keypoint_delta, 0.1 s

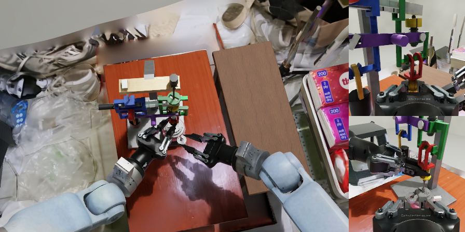R 26 1250 319, -77 50 39, 45 0 89, 26. L -2 1213 368, 56 26 78, 81 0 -58, 18. Camera 1352, 0 95 30, 100 0 0

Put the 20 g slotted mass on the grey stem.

R495499512512500523488500476 L500500500485500511515500490
